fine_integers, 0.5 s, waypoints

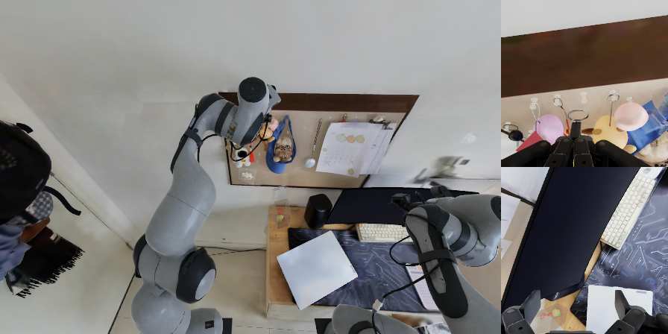R 356 -494 449, 49 1 -87, -79 -42 -45, 90. L 665 63 691, 71 -4 -70, -15 -98 -9, 0. Camera -63 75 1153, 70 1 -71, 0 -100 -2
35600,-49407,44922,-23534,14970,-6131,8951,66507,6251,69129,-28566,2663,-12037,27

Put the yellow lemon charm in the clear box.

35653,-49418,44934,-23556,14968,-6096,8960,65819,5948,69194,-28589,2946,-11864,14
